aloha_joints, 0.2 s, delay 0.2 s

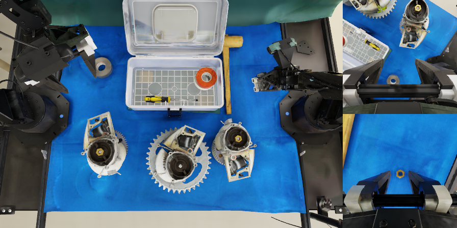R joints -28 -22 74 -40 22 78, 139 -319 15, 39 18 -90, 33 -94 -5, 36. L joints 25 -24 13 -25 97 80, 21 219 307, -36 -23 -90, -51 86 -1, 62. Camera -156 9 784, 21 0 -98, 0 -100 0
[0.438, -0.425, 0.235, -0.443, 1.697, 1.401, 0.99, -0.487, -0.379, 1.293, -0.699, 0.388, 1.365, 0.57]

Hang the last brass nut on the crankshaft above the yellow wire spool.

[0.438, -0.424, 0.235, -0.443, 1.697, 1.401, 1.00, -0.475, -0.356, 1.301, -0.721, 0.393, 1.399, 0.00]
